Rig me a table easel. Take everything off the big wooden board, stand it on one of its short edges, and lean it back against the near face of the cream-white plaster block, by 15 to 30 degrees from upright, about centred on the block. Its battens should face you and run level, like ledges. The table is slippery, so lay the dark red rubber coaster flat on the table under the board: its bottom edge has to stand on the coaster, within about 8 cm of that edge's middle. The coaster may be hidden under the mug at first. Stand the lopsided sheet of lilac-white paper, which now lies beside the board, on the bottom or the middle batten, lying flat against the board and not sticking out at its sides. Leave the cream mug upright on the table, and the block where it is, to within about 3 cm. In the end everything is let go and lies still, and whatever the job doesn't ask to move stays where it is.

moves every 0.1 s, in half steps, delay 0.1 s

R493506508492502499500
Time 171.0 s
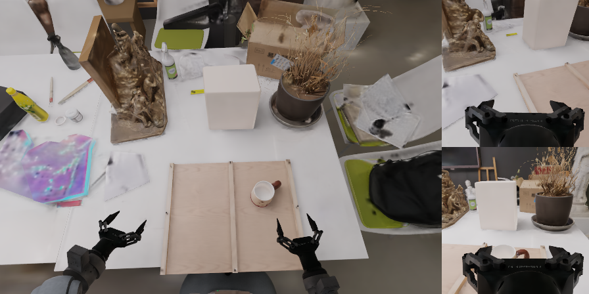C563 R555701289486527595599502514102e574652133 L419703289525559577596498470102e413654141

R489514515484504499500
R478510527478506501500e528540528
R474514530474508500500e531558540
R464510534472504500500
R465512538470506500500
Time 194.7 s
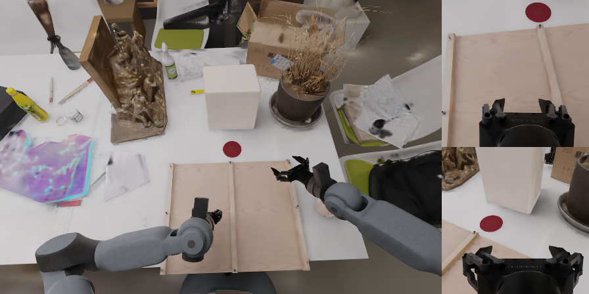C563 R555713343463563568588501547102e640632228 L484730297506590543599498490063e390667252

R563476462 L560520498498492502495e571436629
R544486473502498500500 L536516500498494504500e552452588
R540482473 L530512506500494504495
R548480465502496502500 L536516496498492502495
R561476462504496502500 L544514499498494500500
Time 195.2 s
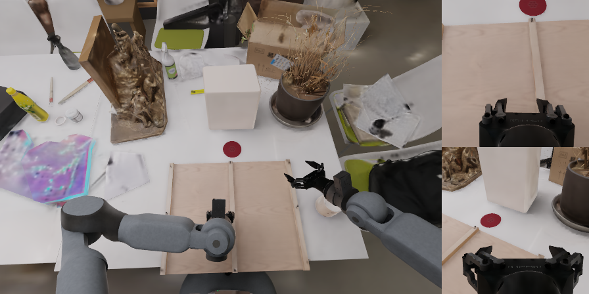C563 R567707335460561569587501550102e643623216 L496734296502591541600499497056e403656275

R544486473 L528512502
R544486473502500500500 L522510501498494502500e542472537
R546478467504496502500 L526512498498494502500e549468543
R565478462 L536508506502496500500
R548486475502500500500 L520510499
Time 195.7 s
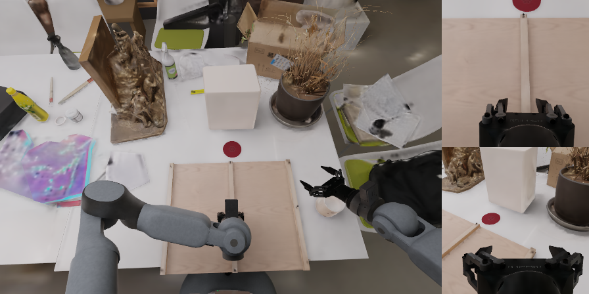C563 R577702327457558569585501553102e643614205 L503736295500592539600499501053e415652283

R546484475504498500500 L506506498e522472524
R544482471 L498502500e518456527
R554486474502500500500 L500496506
R540486479e493466483 L502500502
R529494486e496474494 Le519464519
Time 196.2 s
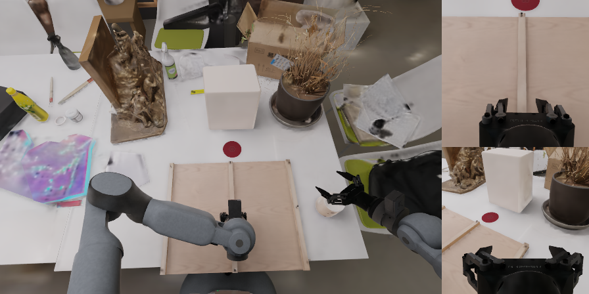C563 R589697319454555570584501554102e642605195 L506737295500592539600499503053e420647288

R523492492500498500500 Le522448528
R519492491 L497496508
R524490494
R518492495502500500500 Le521456521
R514494495 Le526444526
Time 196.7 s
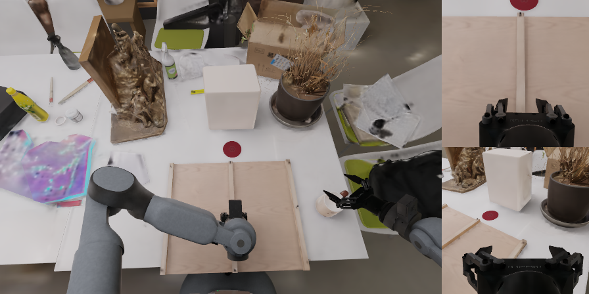C563 R594696316453555569583501556102e641601193 L506738295500592539600499503053e422642290

R514496495 L502496506
R512496495
R514496495
R512496495 Le523460516
R508498499 Le521462515
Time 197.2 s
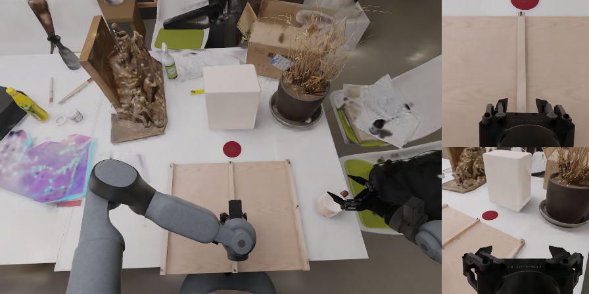C563 R596695315453555569583500556102e640600192 L506737295500592539600499502053e424637293

L500496506
L498502500
hold
hold
hold
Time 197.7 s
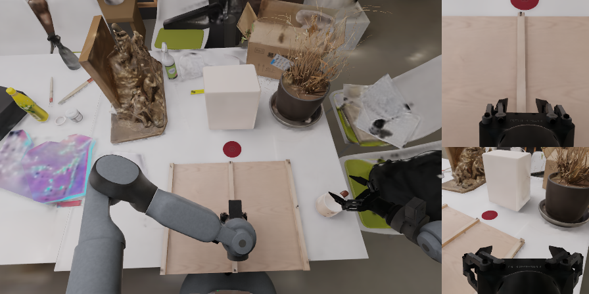C563 R597694314453555569583500556102e640599191 L506737295500592539600499502053e426633294

hold
hold
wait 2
L499520508498498502500
L499540514
L497552518
